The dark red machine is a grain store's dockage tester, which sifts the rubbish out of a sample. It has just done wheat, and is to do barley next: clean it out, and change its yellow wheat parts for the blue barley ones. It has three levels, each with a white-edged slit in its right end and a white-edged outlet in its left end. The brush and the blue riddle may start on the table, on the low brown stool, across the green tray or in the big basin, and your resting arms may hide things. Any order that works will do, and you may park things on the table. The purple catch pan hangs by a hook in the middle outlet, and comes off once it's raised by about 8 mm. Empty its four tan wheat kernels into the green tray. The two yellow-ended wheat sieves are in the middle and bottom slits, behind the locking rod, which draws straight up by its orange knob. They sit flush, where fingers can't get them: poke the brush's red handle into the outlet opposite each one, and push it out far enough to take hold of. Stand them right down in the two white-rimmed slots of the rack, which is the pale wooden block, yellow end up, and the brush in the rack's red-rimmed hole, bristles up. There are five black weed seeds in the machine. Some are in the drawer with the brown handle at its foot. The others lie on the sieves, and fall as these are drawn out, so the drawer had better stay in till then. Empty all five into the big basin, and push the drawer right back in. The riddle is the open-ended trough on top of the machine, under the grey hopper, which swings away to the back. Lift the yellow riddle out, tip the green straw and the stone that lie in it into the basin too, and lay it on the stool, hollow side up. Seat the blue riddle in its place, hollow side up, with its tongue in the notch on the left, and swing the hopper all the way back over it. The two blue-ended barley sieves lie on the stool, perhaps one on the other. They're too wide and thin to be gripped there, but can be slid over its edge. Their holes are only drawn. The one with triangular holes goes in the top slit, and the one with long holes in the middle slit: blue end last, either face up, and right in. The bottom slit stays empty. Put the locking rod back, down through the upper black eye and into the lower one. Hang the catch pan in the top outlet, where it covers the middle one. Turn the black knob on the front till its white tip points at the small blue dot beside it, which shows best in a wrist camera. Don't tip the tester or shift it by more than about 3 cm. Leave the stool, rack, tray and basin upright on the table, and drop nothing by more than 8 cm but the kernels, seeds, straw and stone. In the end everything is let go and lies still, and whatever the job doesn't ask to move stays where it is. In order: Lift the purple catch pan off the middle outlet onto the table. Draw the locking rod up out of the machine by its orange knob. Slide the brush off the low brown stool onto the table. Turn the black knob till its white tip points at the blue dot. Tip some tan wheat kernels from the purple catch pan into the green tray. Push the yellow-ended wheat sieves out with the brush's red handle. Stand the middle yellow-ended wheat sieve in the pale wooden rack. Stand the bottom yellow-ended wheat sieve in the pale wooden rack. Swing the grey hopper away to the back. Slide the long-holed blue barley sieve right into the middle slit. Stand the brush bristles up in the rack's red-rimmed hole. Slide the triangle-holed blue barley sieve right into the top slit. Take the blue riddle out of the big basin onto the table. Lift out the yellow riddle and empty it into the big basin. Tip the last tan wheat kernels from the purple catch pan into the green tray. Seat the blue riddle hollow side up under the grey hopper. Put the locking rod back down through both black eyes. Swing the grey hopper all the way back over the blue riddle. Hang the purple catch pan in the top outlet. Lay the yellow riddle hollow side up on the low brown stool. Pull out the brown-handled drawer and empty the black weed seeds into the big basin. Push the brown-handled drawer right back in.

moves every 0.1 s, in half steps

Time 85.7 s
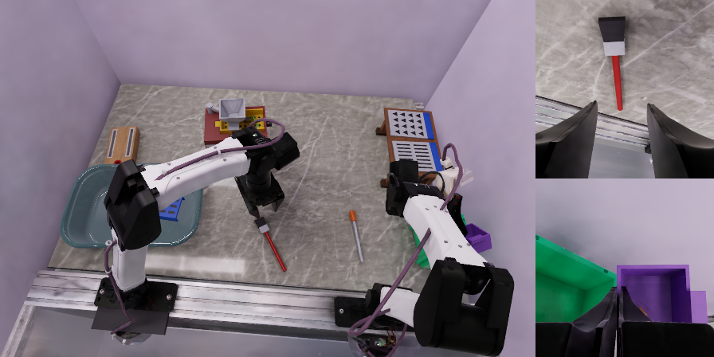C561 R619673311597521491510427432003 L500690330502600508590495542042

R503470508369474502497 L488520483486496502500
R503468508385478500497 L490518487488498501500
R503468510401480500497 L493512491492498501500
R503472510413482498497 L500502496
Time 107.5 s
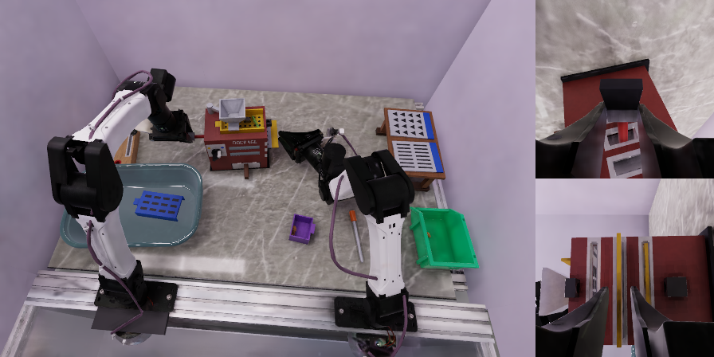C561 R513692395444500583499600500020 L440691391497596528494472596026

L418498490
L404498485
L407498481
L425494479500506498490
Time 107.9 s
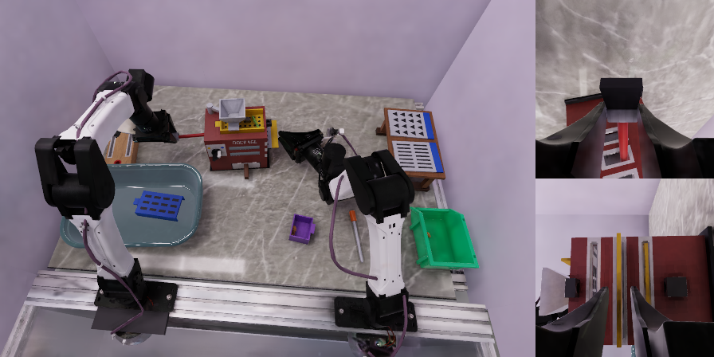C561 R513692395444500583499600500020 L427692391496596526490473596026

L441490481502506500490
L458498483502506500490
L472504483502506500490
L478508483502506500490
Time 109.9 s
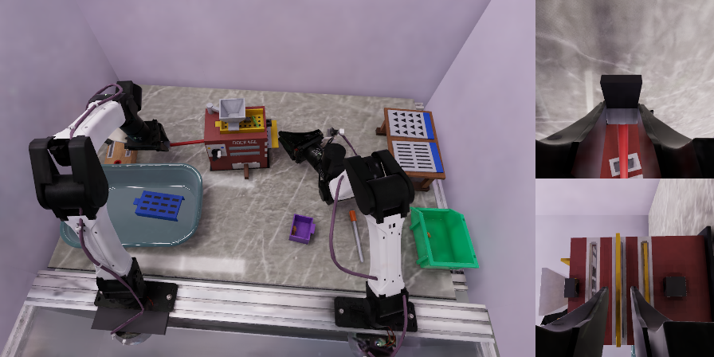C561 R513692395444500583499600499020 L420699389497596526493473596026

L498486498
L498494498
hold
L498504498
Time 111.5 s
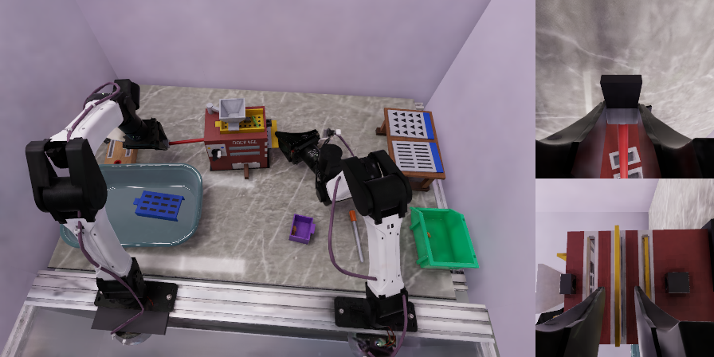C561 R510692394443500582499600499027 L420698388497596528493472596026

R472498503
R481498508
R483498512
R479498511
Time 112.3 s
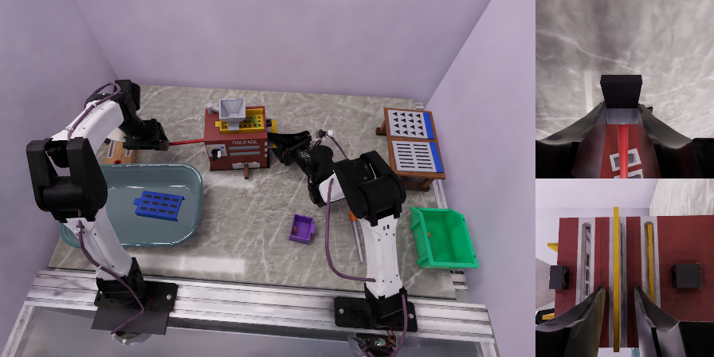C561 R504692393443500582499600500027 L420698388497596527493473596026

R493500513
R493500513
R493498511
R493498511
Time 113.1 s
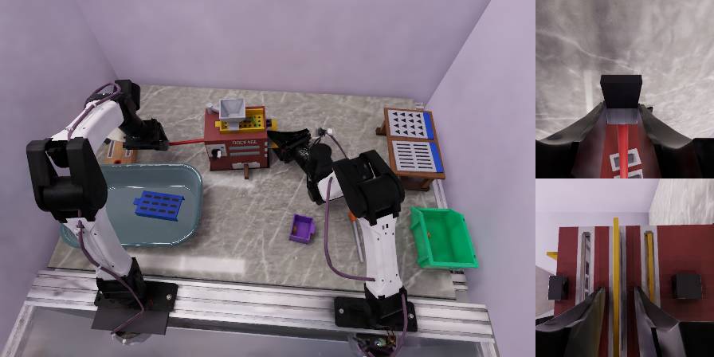C561 R504692395444500583500600500027 L420698388497596527493473596026

R496500497
R496500497
R498500496
R498500496
hold
R498500496
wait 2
R498500498500500500472
R498500498500500500472
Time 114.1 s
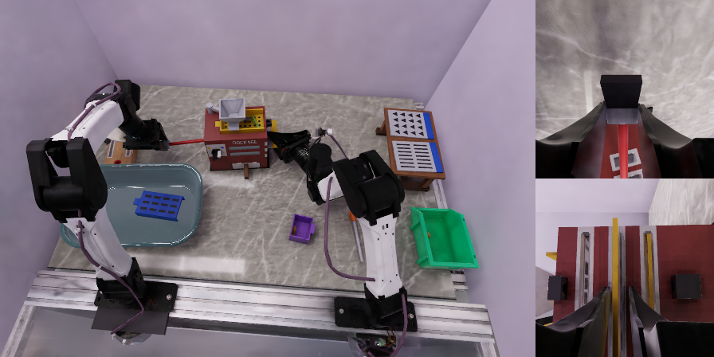C561 R504692395445500583499600500011 L420698388497596527493473596026

R498500496500498500482
R498504496
R498504496
R498504496
R498504496
R498504496
R498504496
R498504498
R520502502
R543500505500500500496
R561500507
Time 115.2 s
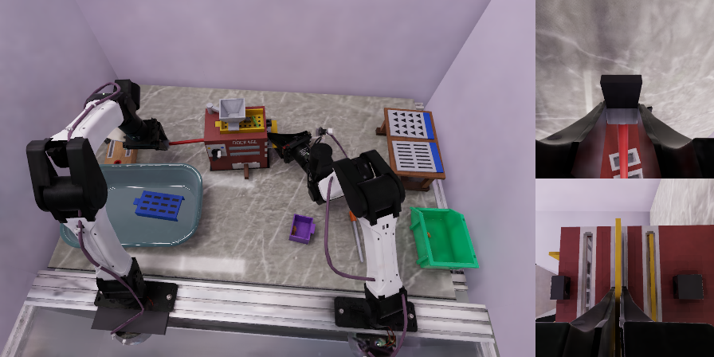C561 R505691395444500583499600500004 L420698388497596527493473596026

R577500507
R577500505
R575500505
R569500504
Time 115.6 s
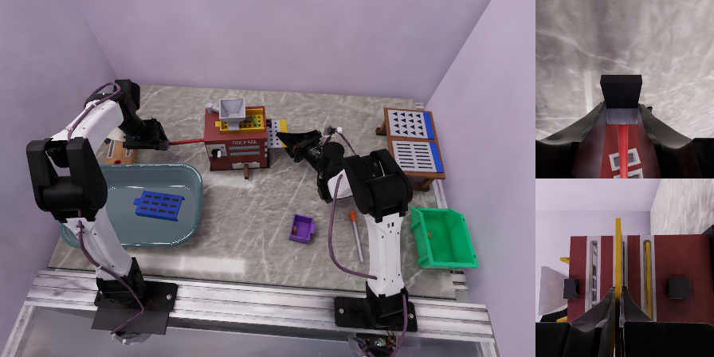C561 R512692396442499581498600500004 L420698388497596527493473596026

R569500504500506498496
R571500504500506498496
R571498506500506496496
R559498505500506496496
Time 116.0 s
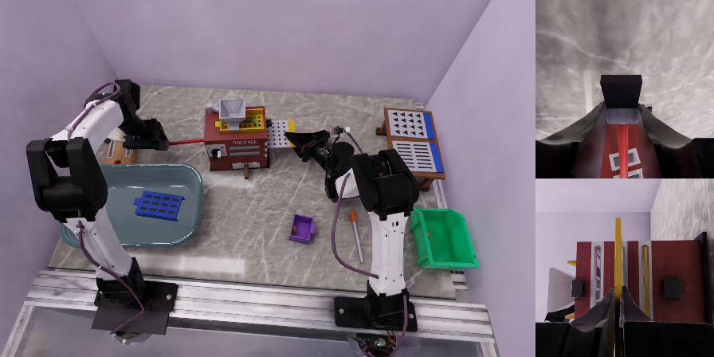C561 R518692396441499581498600500004 L420698388497596527493473596026

R555498505500508496496
R553498504500508496496
R555498505500508496496
R549498504500508498496
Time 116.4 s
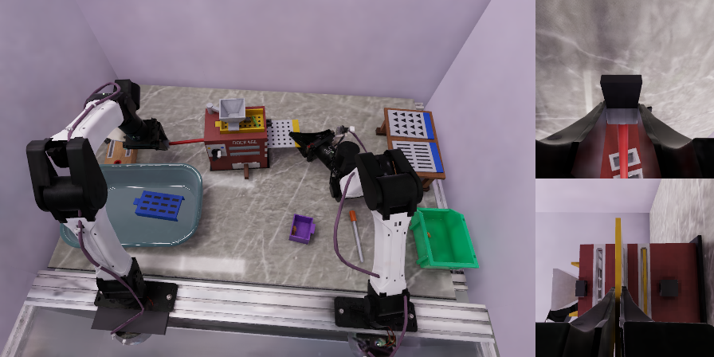C561 R522692396441499581498600500004 L420698388497596527493473596026

R549498504500508498496
R545498505500508498496
R549496506500510498496
R551496504500508498496
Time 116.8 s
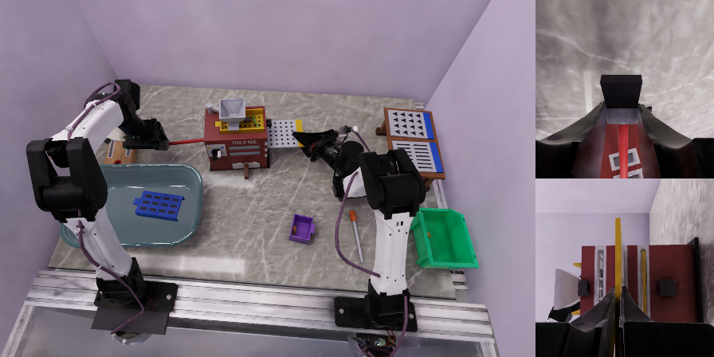C561 R524692396441499581498600500004 L420698388497596527493473596026

R549496504500508498496
R543496505500508498496
R535496504500510498496
R531496504500510498496
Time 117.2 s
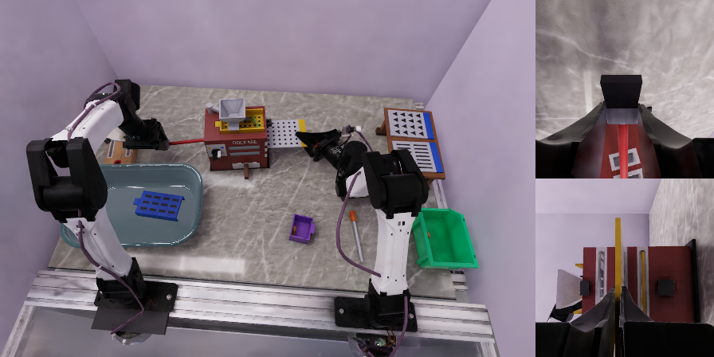C561 R526692397441499580498600500004 L420698388497596527493473596026

R531496504500510498496
R533496504500510498496
R529496505500508498496
R523496505500508498496
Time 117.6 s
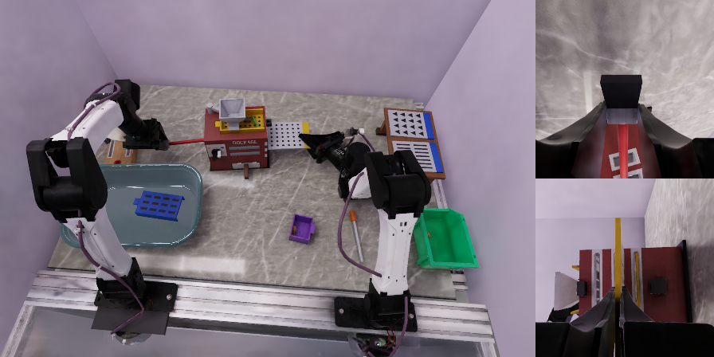C561 R530694396443503582500600496004 L420698388497596527493473596026

R509484507504504500496
R501470508510502501496
R495468507510500503496
R495470505510500503496
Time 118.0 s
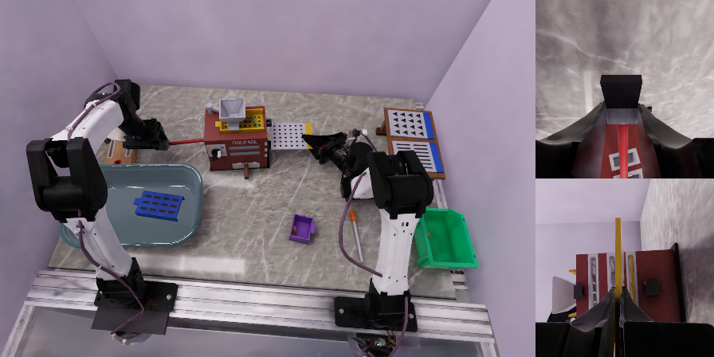C561 R531695396444504583500600496004 L420698388497596527493473596026

R495474505510500503496
R495478505508500503496
R495480505506500501496
R497484506
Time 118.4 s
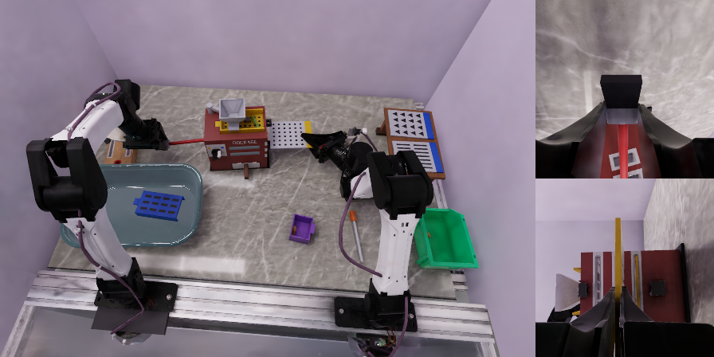C561 R531693396443501582500600498004 L420698388497596527493473596026

R501488506
R502494504
hold
R502504500
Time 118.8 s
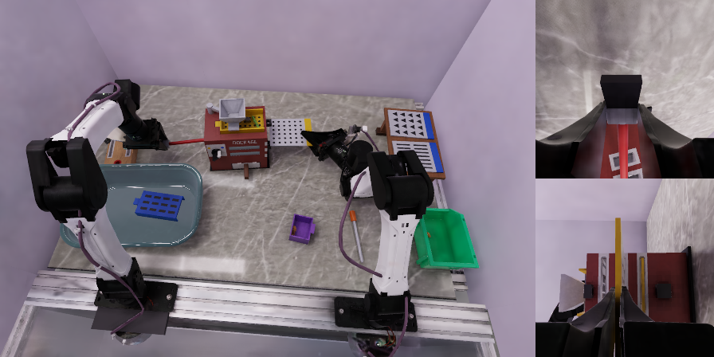C561 R531691397444500583500600500004 L420698388497596527493473596026

R502504500
R502506500
R500504500
R502504500
R502504500
R502504500
R500504500
R500504500
R500504500 L500500500499498508490
R500504500 L500498500498496518490
R502504500 L500498500497492529490
R502504500 L500500500498490532490
R500504500 L503502494495492525490
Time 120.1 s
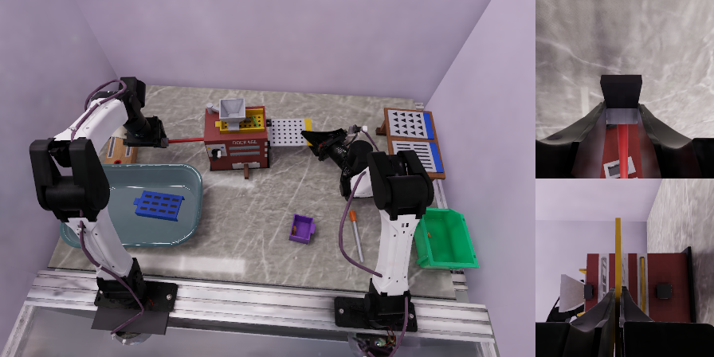C561 R531691397444500583500600500004 L419697390486595529494470595026

R500504500 L499506490494494517490
R500504500 L493506489493494511490
L497508488493496507490
L499508488493496505490
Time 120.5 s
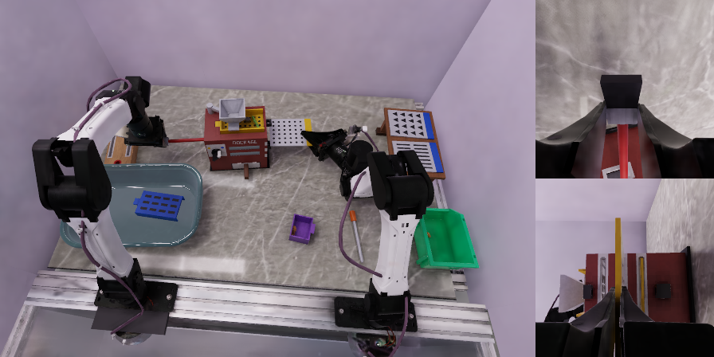C561 R531691397444500583500600500004 L419697390481594528493470595026

L501510488495498505490
L503510488494498503490
L503508490
L505506491
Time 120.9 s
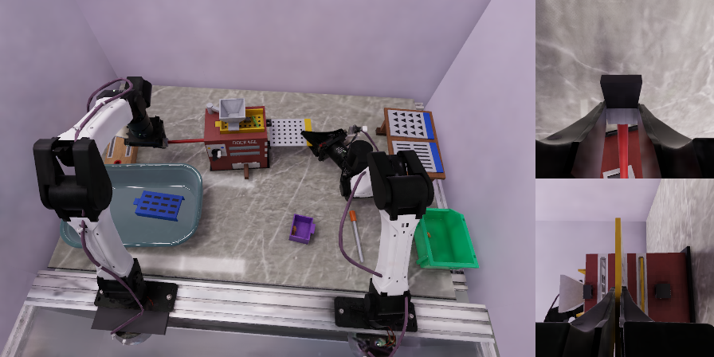C561 R531691397444500583500600499004 L419697389480594527493471596026

L503506494
L502506496
L502504498
L500504498
L500504498
L500504498
L500504498
L500504498
L500504498
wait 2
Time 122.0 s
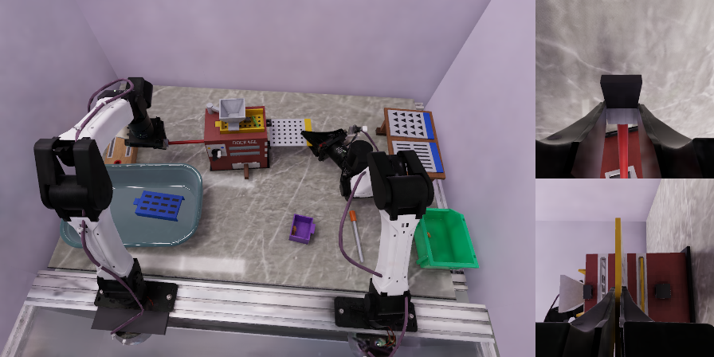C561 R531691397444500583500600499004 L419697389480594526493472596026

hold
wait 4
L506498501
L512498503
L512498503
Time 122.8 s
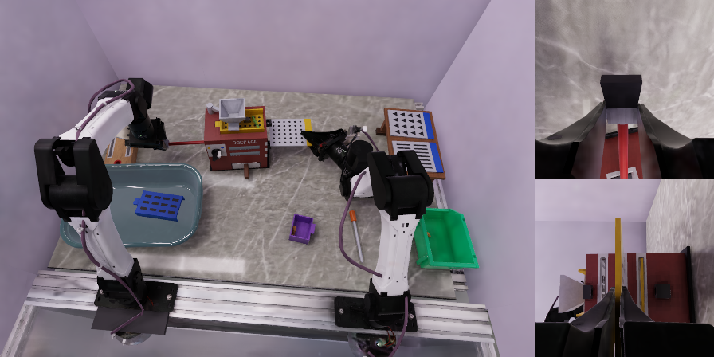C561 R531691397444500583500600499004 L419698389480595525493473596026

L519498504
L521498504
L517496504
L511494505
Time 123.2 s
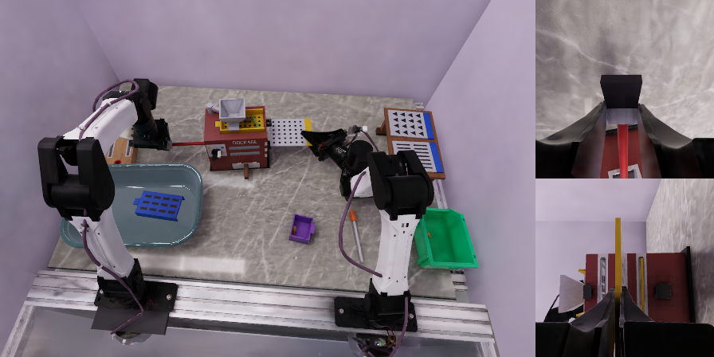C561 R531691397444500583500600499004 L422698389480595525494473596026

L504494503
L500494504
L500494504
L500494504
L500494504
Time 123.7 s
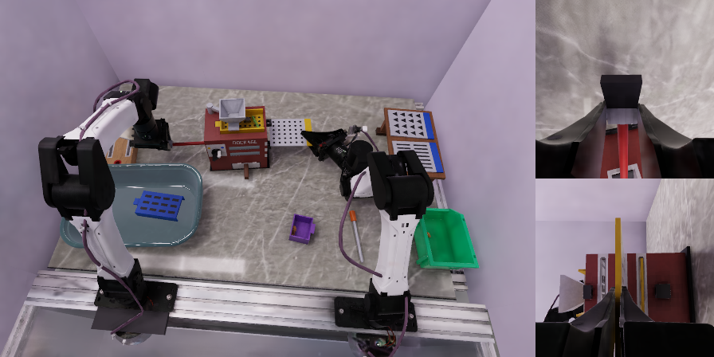C561 R531691397444500583500600499004 L422699389480595525493473596026

L500494504
L500494504
L500494502
L500494502
L500494502
L500494502
L500494504
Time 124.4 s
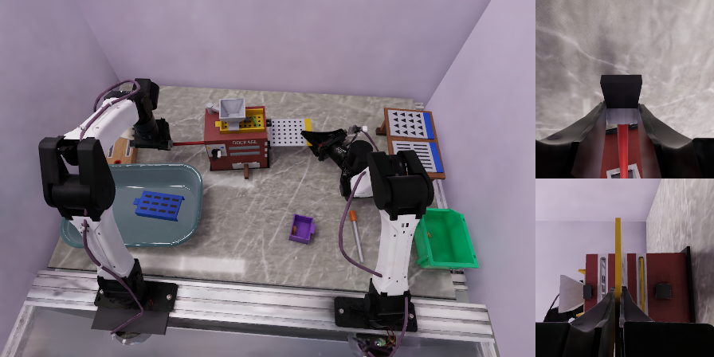C561 R531691397444500583500600499004 L422698389480595525493473596026

L500494502
hold
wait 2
L516498502
L532496502
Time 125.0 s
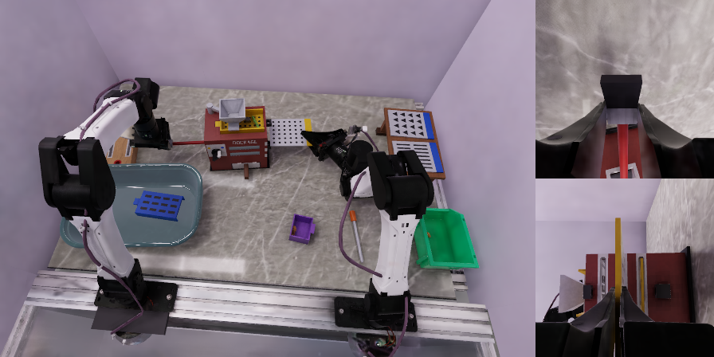C561 R531691397444500583500600499004 L422698389479594525493473596026

L547496504
L557498505
L553500506
L547502504
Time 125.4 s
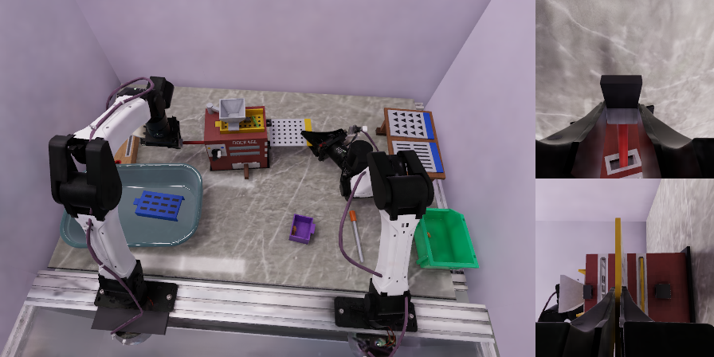C561 R531691397444500583500600499004 L431697390479594526495472596025

L541502503
L539502503
L541502503
L543502503
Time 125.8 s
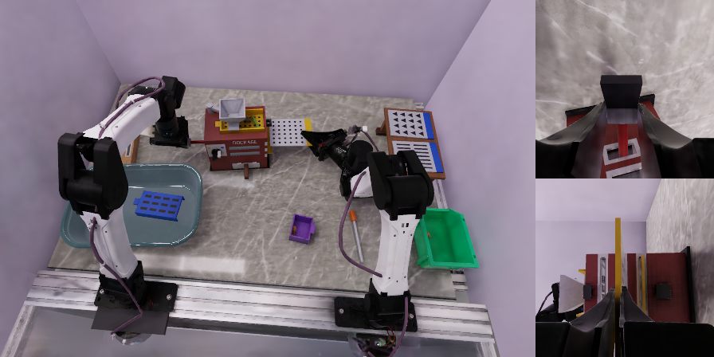C561 R531691397444500583500600499004 L437697390479594526494472596025

L530502500
L516502500
L478502499
L445502499
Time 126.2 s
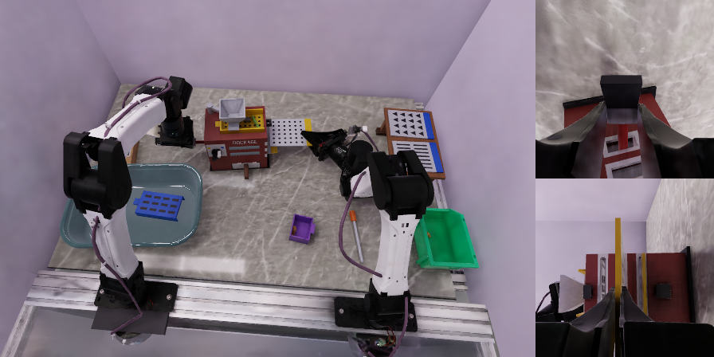C561 R531691397444500583500600499004 L440697390479594526494472596025

L423502495
L407504493
L408502487
L422496485
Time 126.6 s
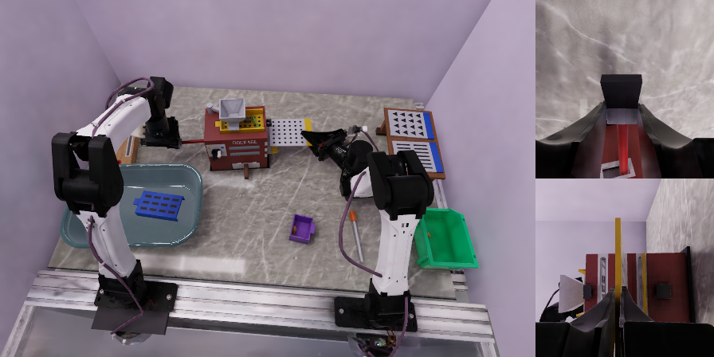C561 R531691397444500583500600499004 L427699390478595524490474596026

L442492487502508500490
L454492487504508500490
L462490488504508500490
L464490488504506498490
